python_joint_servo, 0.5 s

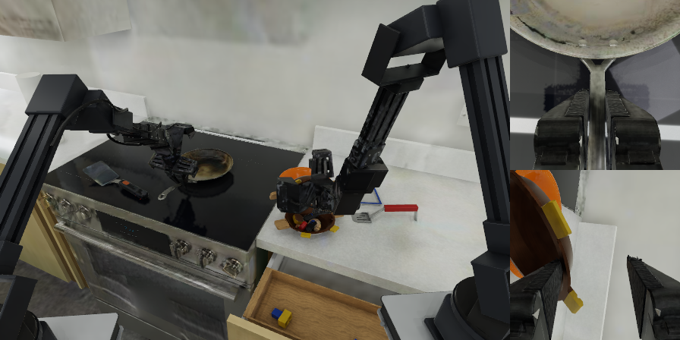R joints 26 29 48 -158 63 84, 440 -176 176, 95 7 -29, 29 2 96, 50. L joints -10 59 -28 -8 36 22, 605 184 41, 35 -16 -92, -41 -91 0, 12. Camera -186 16 596, 84 -6 -54, -8 -100 0
right.servo_j([0.446, 0.508, 0.834, -2.752, 1.101, 1.465])
right.gripper.move(0.050)
left.servo_j([-0.173, 1.023, -0.483, -0.137, 0.626, 0.389])
left.gripper.move(0.012)

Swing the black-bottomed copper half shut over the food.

right.servo_j([0.455, 0.522, 0.919, -2.768, 1.123, 1.505])
left.gripper.move(0.000)
